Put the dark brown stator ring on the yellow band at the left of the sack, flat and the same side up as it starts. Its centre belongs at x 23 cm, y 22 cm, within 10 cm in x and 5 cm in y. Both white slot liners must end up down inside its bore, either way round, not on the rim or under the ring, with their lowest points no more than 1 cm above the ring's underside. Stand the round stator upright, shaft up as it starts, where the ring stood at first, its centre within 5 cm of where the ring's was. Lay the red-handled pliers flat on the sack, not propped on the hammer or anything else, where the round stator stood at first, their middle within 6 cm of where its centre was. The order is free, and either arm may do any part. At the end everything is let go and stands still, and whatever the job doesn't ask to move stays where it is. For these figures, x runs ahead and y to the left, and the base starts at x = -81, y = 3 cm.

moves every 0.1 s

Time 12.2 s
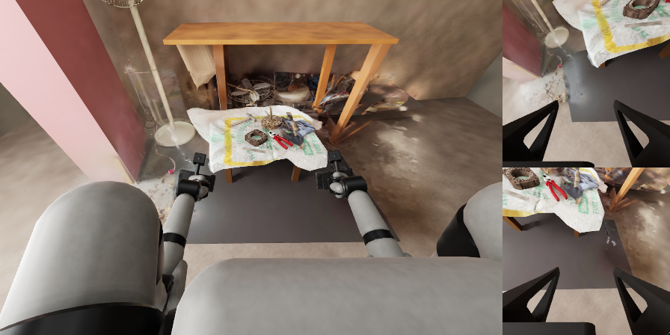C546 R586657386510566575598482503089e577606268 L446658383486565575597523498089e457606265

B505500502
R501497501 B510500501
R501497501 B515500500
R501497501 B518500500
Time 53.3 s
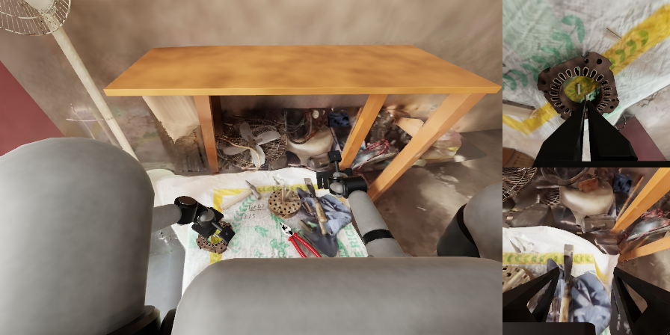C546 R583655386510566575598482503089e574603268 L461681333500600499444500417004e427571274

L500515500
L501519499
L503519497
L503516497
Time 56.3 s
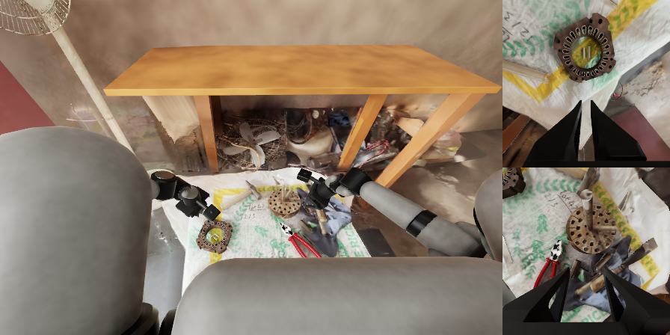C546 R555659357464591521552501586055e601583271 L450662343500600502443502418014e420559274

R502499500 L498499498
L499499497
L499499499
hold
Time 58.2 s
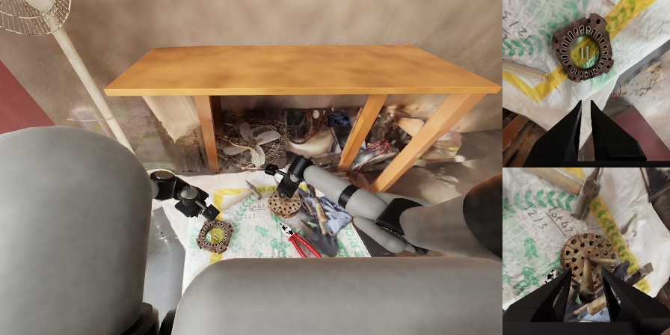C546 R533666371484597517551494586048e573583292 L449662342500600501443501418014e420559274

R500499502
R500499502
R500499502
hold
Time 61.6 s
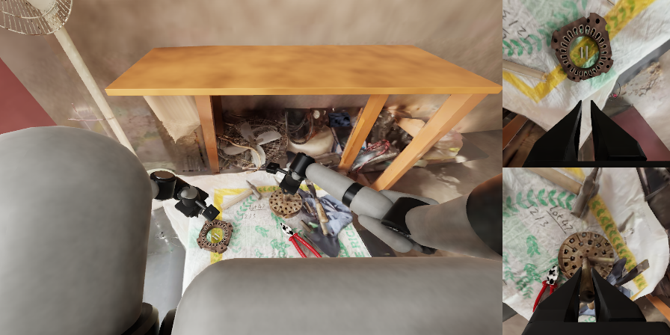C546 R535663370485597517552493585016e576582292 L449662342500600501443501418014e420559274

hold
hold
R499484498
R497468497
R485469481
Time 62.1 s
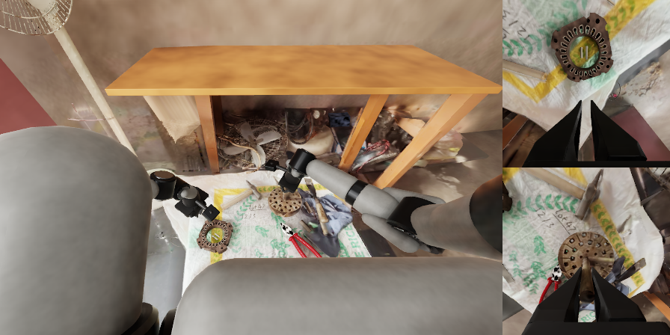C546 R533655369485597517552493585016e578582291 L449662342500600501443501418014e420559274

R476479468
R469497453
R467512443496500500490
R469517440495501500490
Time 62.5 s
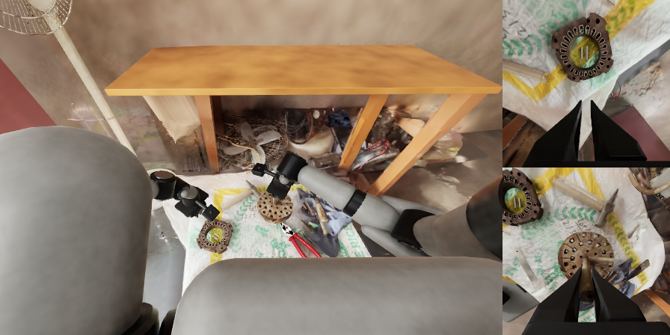C546 R520651354485597519551491586016e578586286 L449662342500600501443501417014e420559274

R469514444497501499490
R466508451
R461505454
R469515464
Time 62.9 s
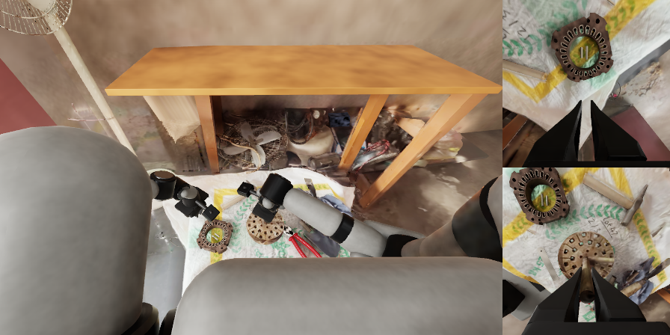C546 R508653336486597519551490586016e573594279 L449662342500600501443501418014e420559274

R478528471
R492531482
R499527489
R498519493
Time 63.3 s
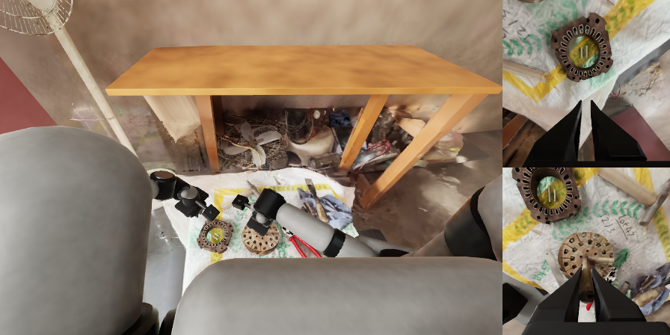C546 R506663331487598518551491586016e570598274 L449662342500600501443501418014e420559274

R495514496
R494508495
R494506493e499500500
R495504492e500500500
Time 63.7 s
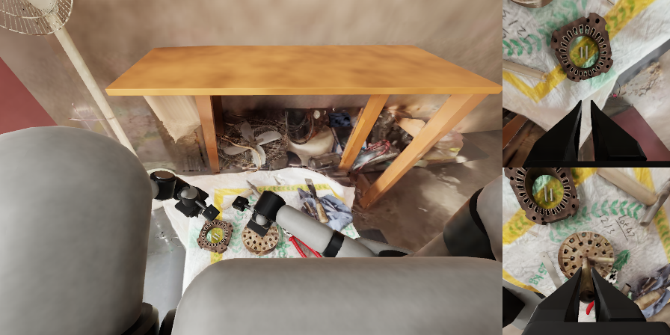C546 R506665332486597519551491585016e570599274 L449662342500600501443501418014e420559274

R496504493
R497503494
R497503493
R497503493
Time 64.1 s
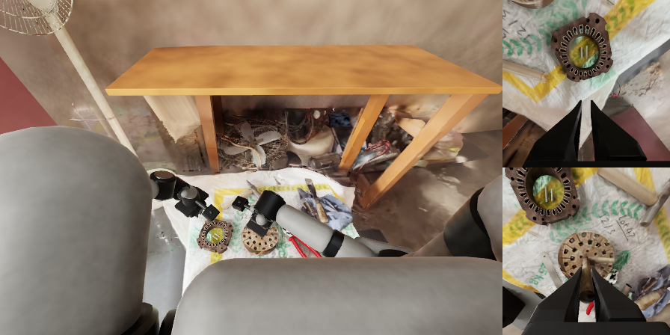C546 R505665332486597519551490585016e570599274 L449662342500600501443501418014e420559274

R497503493
R498503495
R498502496
R499502497
R499502497
R499502497
R499502497
R499501498
R499501498
hold
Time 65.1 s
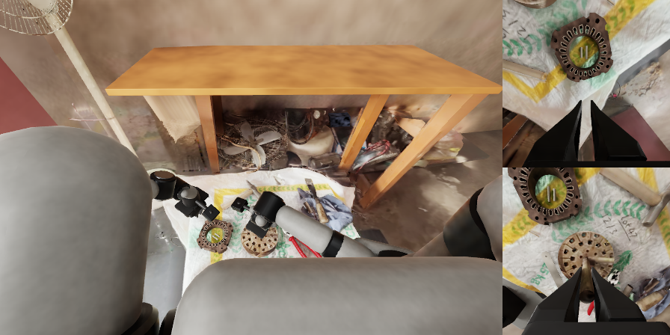C546 R505665331486597518551491586016e569599274 L449662342500600501443501418014e420559274

R500501499499500500540
R501501499499500500540
R503502499499500500540
R511510494498501497530
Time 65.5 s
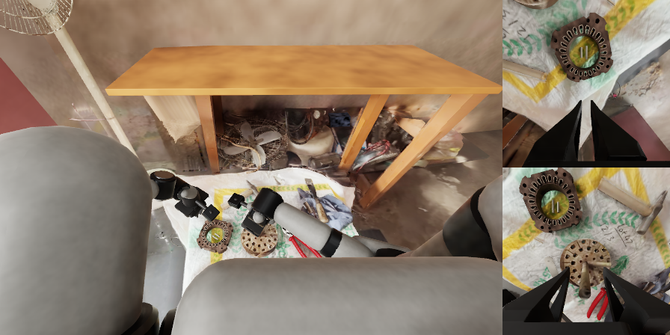C546 R502662333483596520551491586058e569599274 L449662342500600501443501418014e420559274

R509510493498501498516
R506507494498501498508
R505505496
R503502499
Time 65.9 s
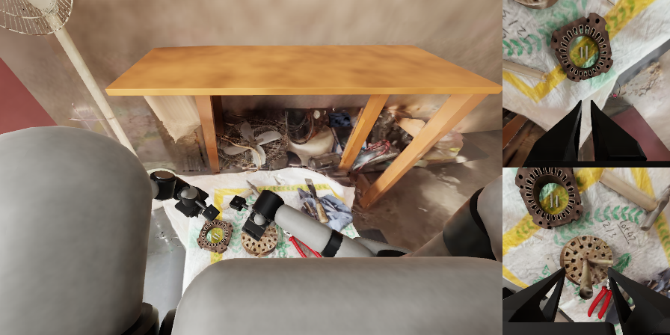C546 R503663332484597519551491586070e569599274 L449662342500600501443501418014e420559274

hold
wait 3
R512500493
R523500486
R541503482501503503500
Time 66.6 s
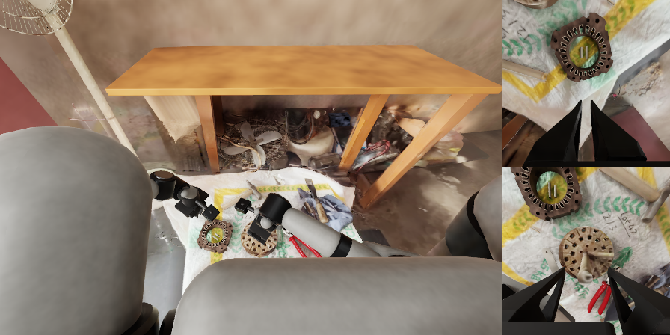C546 R510664329484597519552492585070e575599269 L449662342500600501443501418014e420559274

R550504484503507506500
R557507492505512508500
R554509494505514511500
R549517498506515513500
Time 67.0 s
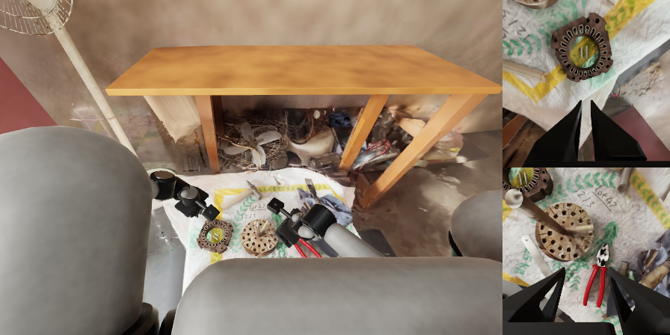C546 R532665329476592531568493573070e588601251 L449662342500600501443501418014e420559274

R545525497506515513500
R531531494505513512500e501504461
R520533493504511510500e495504473
R508519496502506506500
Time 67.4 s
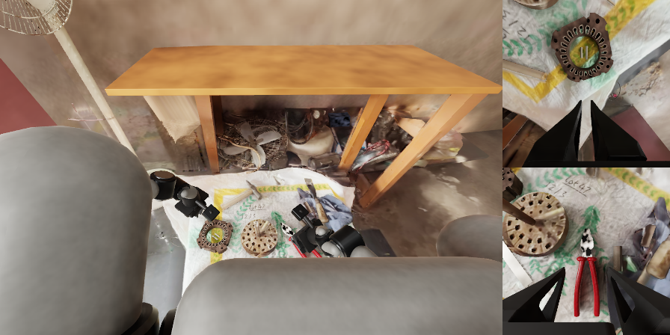C546 R545676329470586541580499560070e590602237 L449662342500600501443501418014e420559274

R500506497500502502500
R496496503
R496494506
R497495506
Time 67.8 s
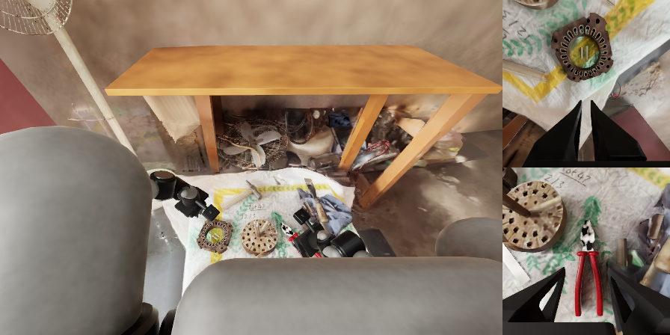C546 R546678327469586541581501559070e589602236 L449662342500600501443501418014e420559274

R497495505
R498495505
R499498502
hold
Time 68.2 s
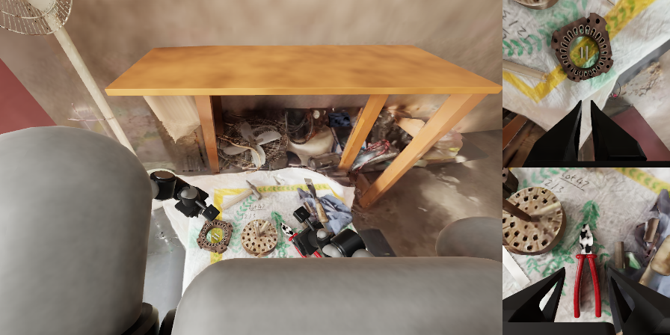C546 R545677329469586542581500559070e589602236 L449662342500600501443501418014e420559274

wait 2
R500511501
R499522502
R499528501
R498526499
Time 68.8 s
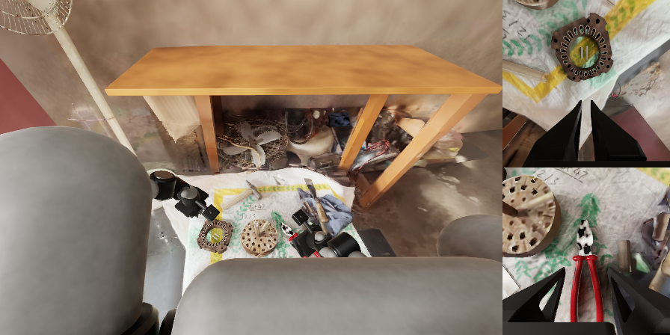C546 R545684330469585542581500559070e586604238 L449662342500600501443501418014e420559274

R498518502
R498514502
R497507501
R497503500
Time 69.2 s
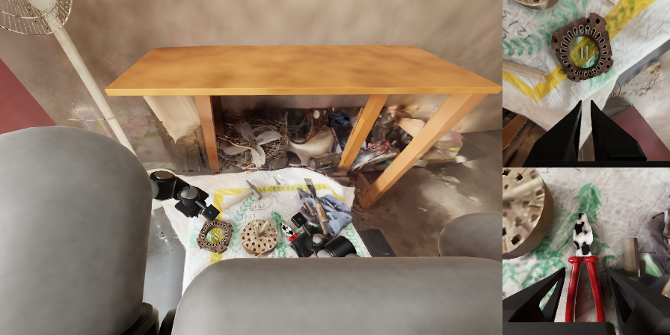C546 R545689330470585543581500558070e584605239 L449662342500600501443501418014e420559274

R498500499
R498500499
R498501499
R499501498
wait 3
R499500499500499501460
R499500499500499501460
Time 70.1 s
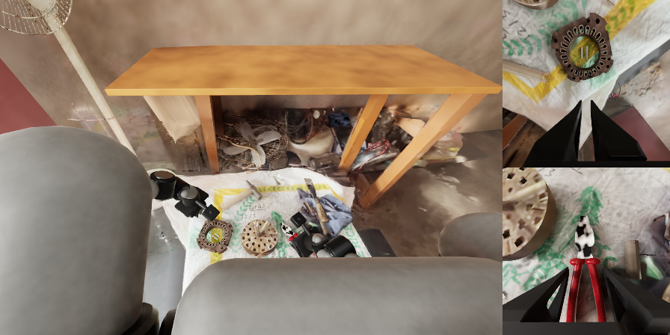C546 R545689331469585543581500559054e584605239 L449662342500600501443501418014e420559274

R500501499500500500460
R501501499500500500460
R501500500500500500460
R501500500500500500460
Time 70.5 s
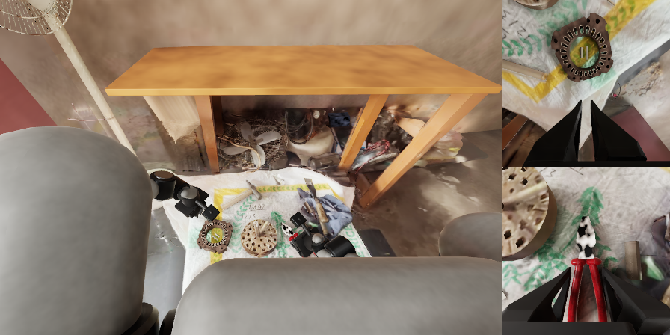C546 R544689331468585543581500559051e584605239 L449662342500600501443501418014e420559274

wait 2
R501491500
R501482500
R499470505500502500490
R495462513501504501490
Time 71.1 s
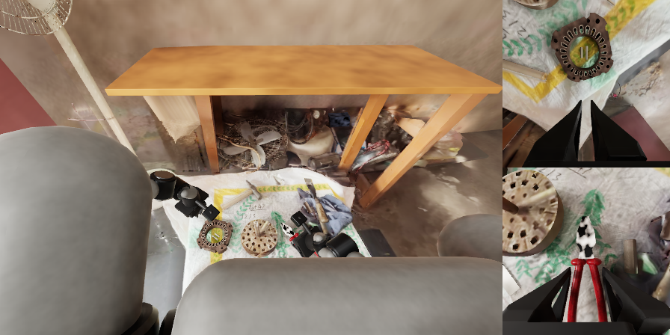C546 R544683329468586541581502559051e585604239 L449662342500600501443501418014e420559274

R493470532502513500490
R493483548502521499490
R487489558502524501490
R487489558502524501490
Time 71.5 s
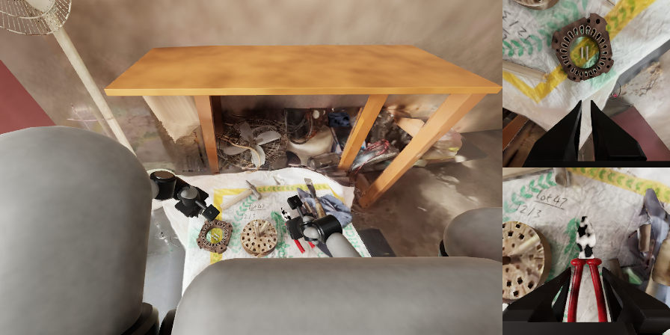C546 R541680344481586547593501536051e571609247 L449662342500600501443501418014e420559274

R488489559502525501490
R486488559503524501490
R486498552502521501490
R487507547503518501490
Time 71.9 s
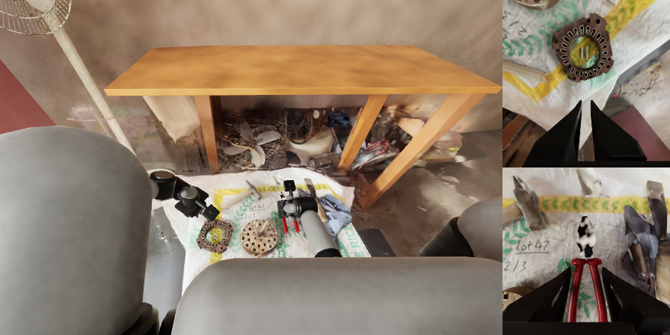C546 R537681363496586551600500506051e551608262 L449662342500600501443501418014e420559274

R492513531502510500490e467485534
R495516515501503500490e479489521
R494513507
R496508507
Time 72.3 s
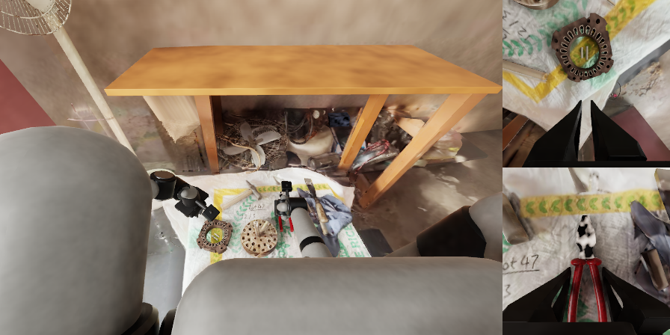C546 R536689367500586552600499500051e544604271 L449662342500600501443501418014e420559274

R500500500500500500490
R500500500
R500502496
hold
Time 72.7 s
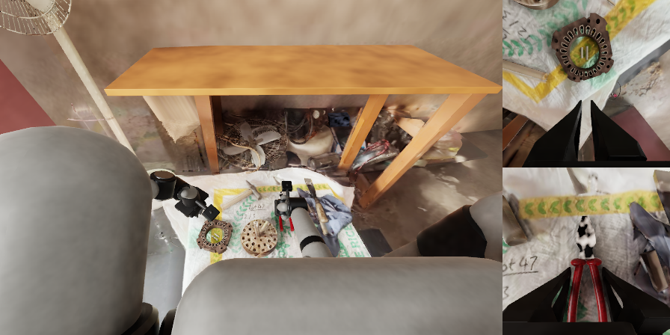C546 R536689368501585552600499500051e544604271 L449662342500600501443501418014e420559274

hold
hold
R499500499500500500518
R500500499500500500518
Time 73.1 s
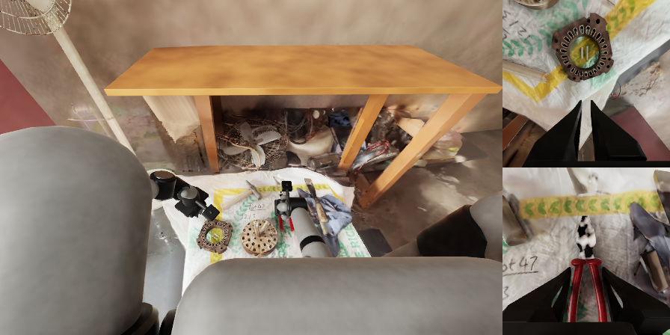C546 R536689368501585552600499500057e544604271 L449662342500600501443501418014e420559274

R500500500500500500517
R500499501500500500505
hold
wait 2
R500489500
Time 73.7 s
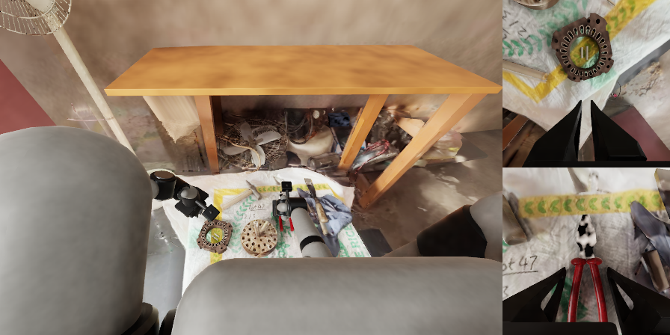C546 R536689367500586551600499500067e544604271 L449662342500600501443501418014e420559274

R500479500
R500466501495500501500
R502463497487500500500
R501460499484500500500e489489518
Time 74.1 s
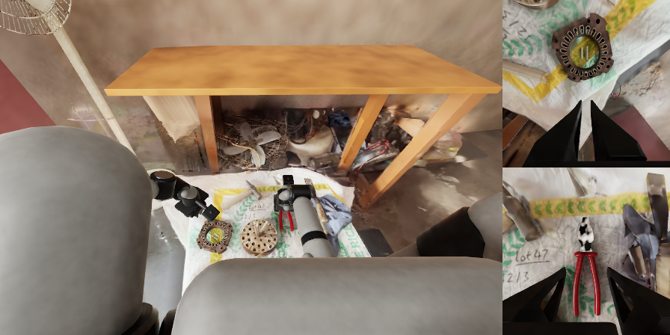C546 R537678365501592539600499501067e543604271 L449662342500600501443501418014e420559274

R500456505485500500500e487483527
R494468509493500502500
R499486508
hold
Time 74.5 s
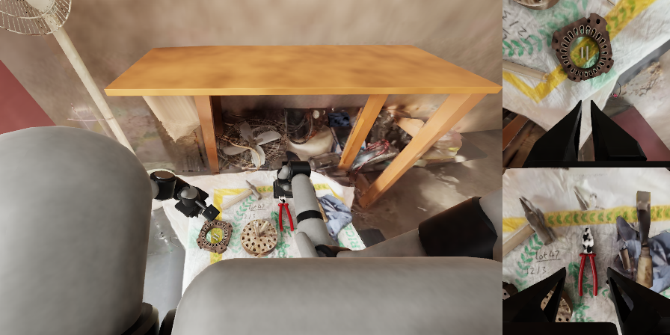C546 R535666368500595532600500501067e540600277 L449662342500600501443501418014e420559274

R500505495
R501503497
R501502498
hold
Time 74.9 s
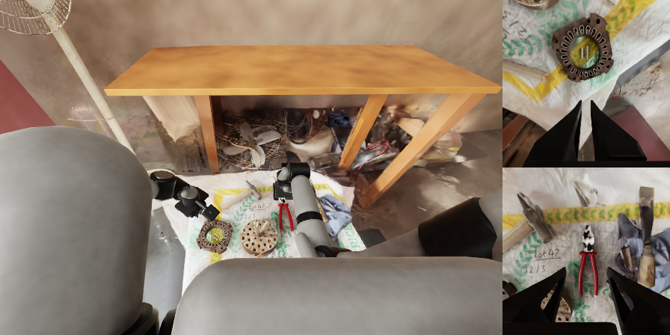C546 R535667368499595531600500501067e540600277 L449662342500600501443501418014e420559274

hold
hold
hold
hold
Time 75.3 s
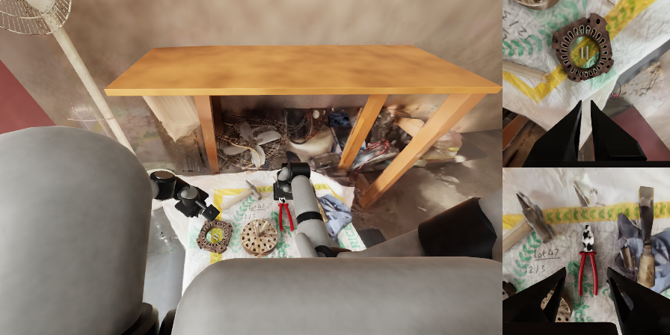C546 R535667367499595531600500501067e540600277 L449662342500600501443501418014e420559274

hold
hold
hold
hold
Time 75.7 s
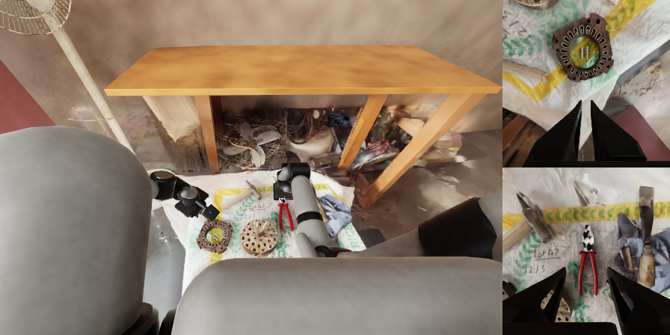C546 R535667367499595531600500501067e540600277 L449662342500600501443501418014e420559274

hold
hold
hold
hold
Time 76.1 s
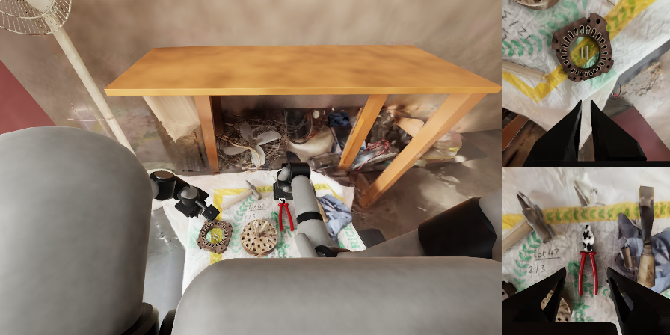C546 R535668367499595531600500501067e540600277 L449662342500600501443501418014e420559274

done
